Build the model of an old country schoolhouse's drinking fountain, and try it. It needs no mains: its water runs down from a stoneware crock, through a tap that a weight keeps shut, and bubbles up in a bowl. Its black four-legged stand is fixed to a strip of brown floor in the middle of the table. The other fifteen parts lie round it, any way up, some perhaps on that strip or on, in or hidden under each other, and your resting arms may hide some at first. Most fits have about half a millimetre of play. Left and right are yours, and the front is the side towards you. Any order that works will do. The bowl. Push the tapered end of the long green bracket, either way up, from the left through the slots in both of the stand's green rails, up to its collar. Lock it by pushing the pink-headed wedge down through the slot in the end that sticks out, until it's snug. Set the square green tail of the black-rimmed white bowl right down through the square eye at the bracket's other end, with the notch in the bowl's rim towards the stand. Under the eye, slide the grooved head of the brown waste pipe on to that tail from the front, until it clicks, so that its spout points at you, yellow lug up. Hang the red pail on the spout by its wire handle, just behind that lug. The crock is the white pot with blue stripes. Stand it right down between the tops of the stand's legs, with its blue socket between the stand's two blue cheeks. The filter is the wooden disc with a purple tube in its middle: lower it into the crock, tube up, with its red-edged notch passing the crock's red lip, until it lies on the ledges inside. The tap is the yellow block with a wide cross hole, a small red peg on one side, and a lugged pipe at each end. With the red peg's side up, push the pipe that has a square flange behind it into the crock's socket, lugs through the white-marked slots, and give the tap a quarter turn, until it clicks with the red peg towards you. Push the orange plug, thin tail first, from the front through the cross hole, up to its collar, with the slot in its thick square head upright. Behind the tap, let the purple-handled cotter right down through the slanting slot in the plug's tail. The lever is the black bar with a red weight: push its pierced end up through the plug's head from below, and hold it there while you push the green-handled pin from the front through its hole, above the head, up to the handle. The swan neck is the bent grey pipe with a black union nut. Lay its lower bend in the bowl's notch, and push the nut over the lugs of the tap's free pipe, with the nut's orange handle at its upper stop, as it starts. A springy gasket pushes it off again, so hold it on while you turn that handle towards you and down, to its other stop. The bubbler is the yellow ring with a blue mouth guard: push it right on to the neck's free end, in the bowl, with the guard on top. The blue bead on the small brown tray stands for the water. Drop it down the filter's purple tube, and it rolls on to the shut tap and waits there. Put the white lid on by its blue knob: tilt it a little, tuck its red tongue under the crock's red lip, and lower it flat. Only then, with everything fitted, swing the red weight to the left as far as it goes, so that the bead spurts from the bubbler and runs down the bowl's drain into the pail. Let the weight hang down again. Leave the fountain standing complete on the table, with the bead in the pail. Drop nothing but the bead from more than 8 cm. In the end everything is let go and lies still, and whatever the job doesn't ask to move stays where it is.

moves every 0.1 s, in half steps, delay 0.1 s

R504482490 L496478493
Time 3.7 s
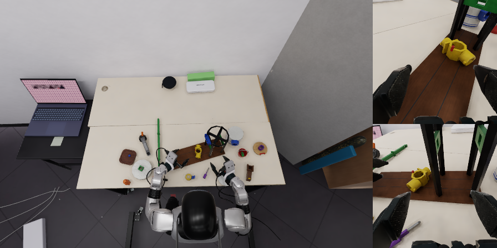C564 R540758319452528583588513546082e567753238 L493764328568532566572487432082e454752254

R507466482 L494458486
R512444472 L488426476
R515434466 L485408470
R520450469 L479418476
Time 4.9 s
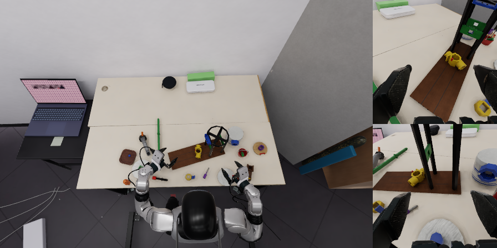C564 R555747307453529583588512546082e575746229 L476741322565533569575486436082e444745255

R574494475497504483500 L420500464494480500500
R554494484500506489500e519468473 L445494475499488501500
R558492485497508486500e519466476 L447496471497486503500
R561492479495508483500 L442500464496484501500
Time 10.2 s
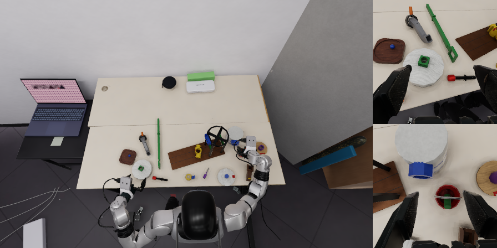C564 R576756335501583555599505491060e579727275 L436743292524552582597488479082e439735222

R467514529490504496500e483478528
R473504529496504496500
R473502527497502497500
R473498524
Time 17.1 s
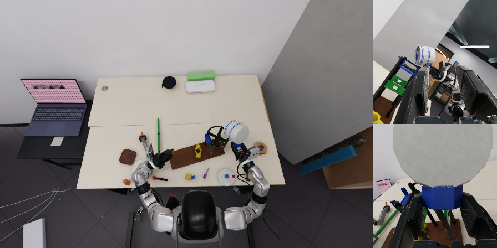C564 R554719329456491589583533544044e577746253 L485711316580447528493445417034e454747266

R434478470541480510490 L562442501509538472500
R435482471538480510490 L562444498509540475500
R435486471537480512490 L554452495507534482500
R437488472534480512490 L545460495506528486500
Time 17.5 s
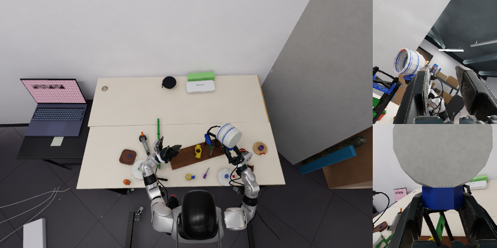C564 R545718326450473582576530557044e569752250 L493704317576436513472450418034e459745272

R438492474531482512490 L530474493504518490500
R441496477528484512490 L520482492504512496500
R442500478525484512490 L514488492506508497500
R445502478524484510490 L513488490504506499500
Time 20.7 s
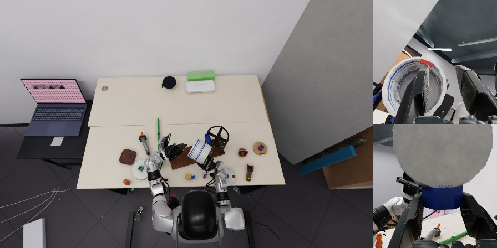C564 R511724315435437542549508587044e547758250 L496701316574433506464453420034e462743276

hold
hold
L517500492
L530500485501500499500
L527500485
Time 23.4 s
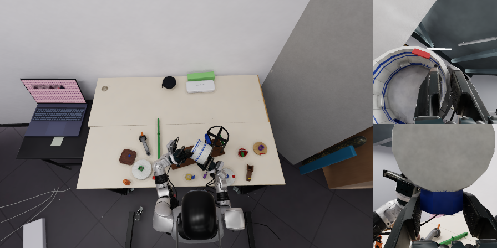C564 R512724315436436542549507587063e547758250 L508702311575434505462452421012e469747273

R497504497 L490492501504496496490
R506510494 L492492500504496496490
R513516490 L494492500
R524524485 L497496500
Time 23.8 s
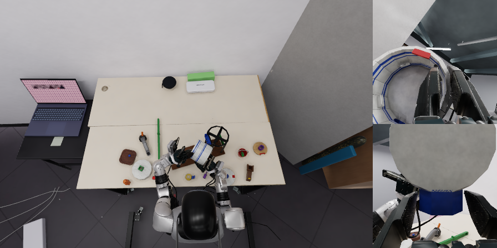C564 R512725314434437541548507588064e547758249 L507701311574433505463453420012e470748272

R531530483
R531530483
R528526486
R536516485500504500505 L506494503501498507490
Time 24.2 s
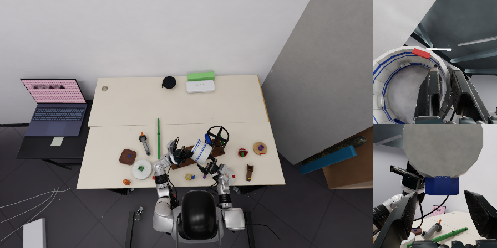C564 R516729311434437541548507588064e549758246 L507701311574433505463454420012e469747273

R545508484501506499505 L511492506503494514490
R554502486501510493500 L524486513504488524490
R558498491503512489500 L532482519505484531490
R557500501503518483500 L539476526505482537490
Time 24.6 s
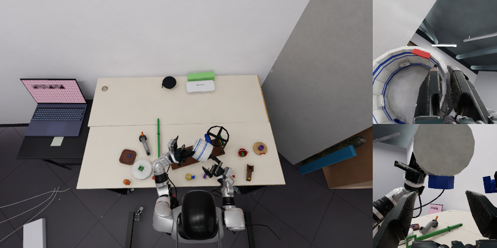C564 R525730309433440544553503585069e554758243 L511697314582444508476452415012e469743277

R554500509503522480500 L541476530504480541490
R551502518503528477500 L542478534504480541490
R549506522503530472500 L541482536504478541490
R546506525503532472500 L542486540501478541490
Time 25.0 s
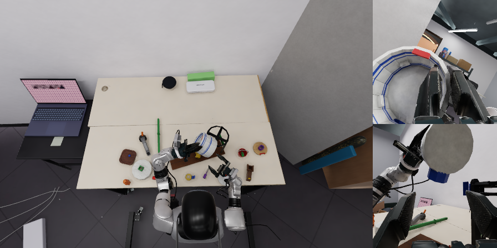C564 R532730311432447551562495578069e558757242 L517692318591461515494454412012e470736283

R545506526503532472500 L545494543500478542490
R544506525503530472500 L545498543501476544490e498440530
R542508523503530472500 L542502543501476544490e497440525
R541506522505528473500 L542504540502476542490
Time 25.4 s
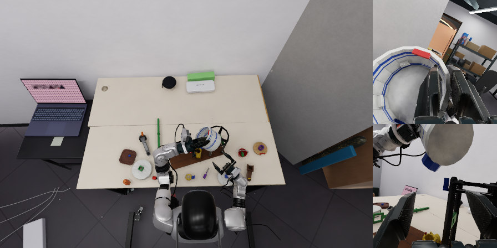C564 R538731315434457561573482566069e561756242 L525691324596486526518458411012e472726289

R541504522505528476500 L545500534502478540490
R539502520503526477500 L541508536501478541490
R539502520504524479500 L541514539501476541490
R537500517504522479500 L538520539501478541490
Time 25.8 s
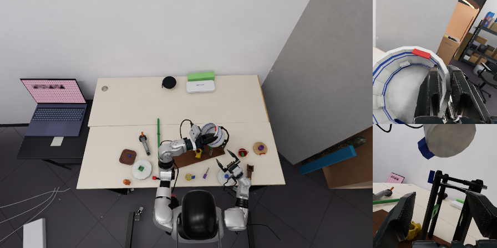C564 R544732319437464569578471556069e563755242 L534690327594507534535467412012e475715292

R537502517504522482500 L536520534502480540490e516438502
R535504516502522482500 L531522534501480538490e513440499
R535502516503520483500 L531520531501482533490
R532502513502518484500 L532518527500484528490
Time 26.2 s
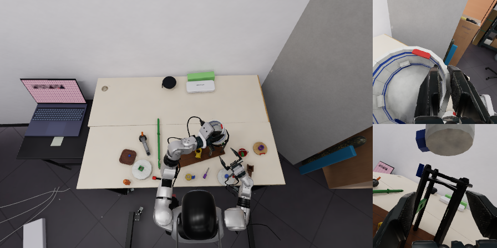C564 R548732321442469575580462546069e565755243 L541693330587527541547479414012e479704292

R531500512503516486500 L528520529501484527490
R524502507500512492500 L518520533501482527490
R518500504500508494500 L514520534503482525490
R513500502 L511520534504482527490
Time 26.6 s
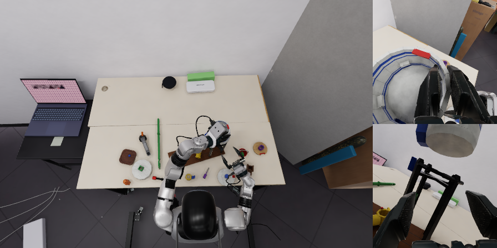C564 R551732323444471578580457542069e566755243 L548696331580541544553487416012e485696289

R511502500 L510522535504480527490
R511500500 L500520537505480526490
R511500500 L493520538507480524490
R508502500 L483518534507482516490
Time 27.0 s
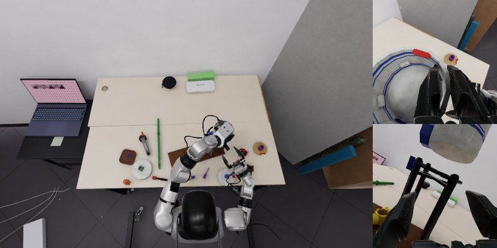C564 R551732323445471578580456541069e566755243 L552700333571551549558497419012e491690286

R506502500 L480518528506486509490
R503502500 L480510522506490503490
L486502514506492500490
L486500514506492500490
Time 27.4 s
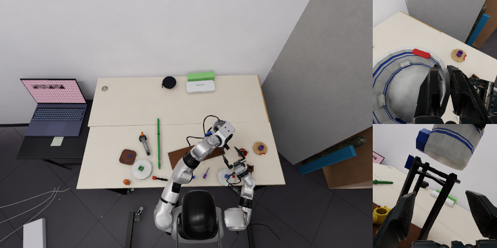C564 R552732323445471579580456540069e566754243 L551704335567553552561500421011e493691285

L487502513504494499490
L486496514504494499490
L486492514504494499490
L486488514503492500490
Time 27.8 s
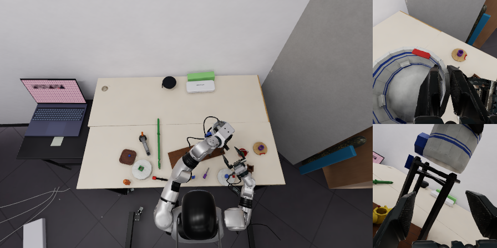C564 R552732323445471579580456540069e566754243 L551706335567553552561500421011e492693286

L486490514503492500490
L486492514503492500490
L487492513503494500490
L489494511503494500490
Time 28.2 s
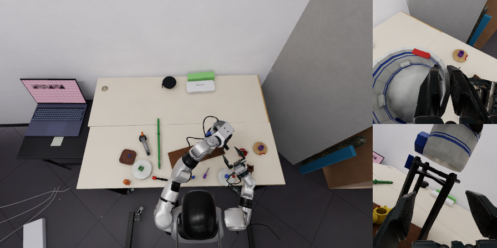C564 R552732323445471579580456540069e566754243 L551705336567552553562500422011e492693286

L493496507
L494496506
L497498503
hold
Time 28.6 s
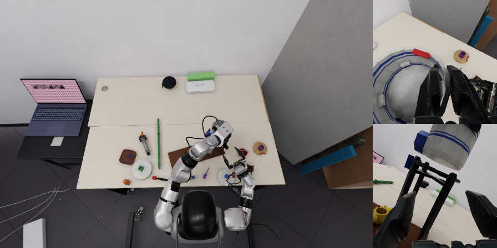C564 R552732323445471579581456540069e566754243 L550705336566552554563500422011e491693287

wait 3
L500508500503500503490
L500514500
L499516499504500504490
L501514496
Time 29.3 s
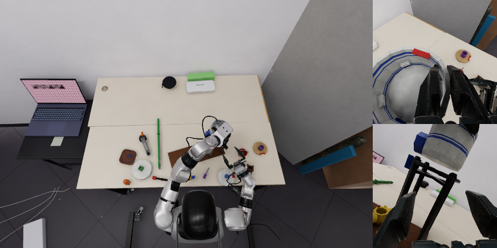C564 R552732323445472579581456540069e566754243 L549706337565552555564502423011e491695287

L504510496
L504508496
L506510494
L506514494
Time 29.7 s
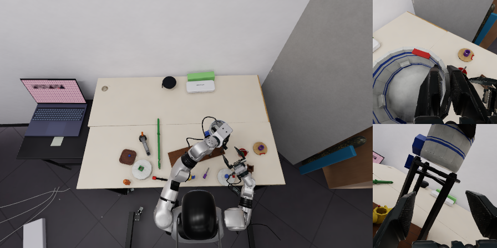C564 R552732323445472579581456540069e566754243 L549707337564552557564504423011e491697288

L506518494
L507514493
L507512493
L507512493
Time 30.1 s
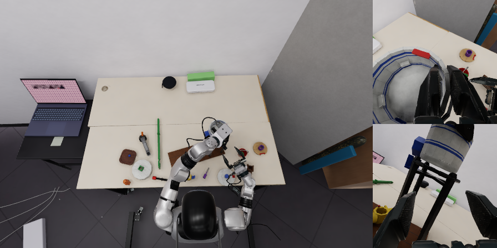C564 R552732323445472579581456540069e566754243 L549708338564551558565506424011e490698288

L507512493494502500490
L507512493
L507512493494502500490
L504510493
L503508494
